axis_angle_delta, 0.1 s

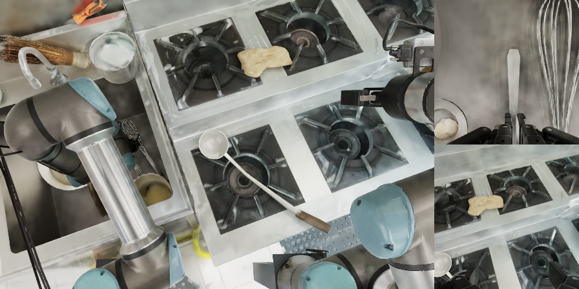R 376 -323 772, 50 1 -86, 1 -100 0, 88. L 509 355 29, 0 -1 -100, 52 -86 1, 9. Camera 75 -3 1318, 35 -2 -94, -3 -100 1

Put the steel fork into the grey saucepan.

left position: 0.0 0.0 2.1; gripper: 0.0
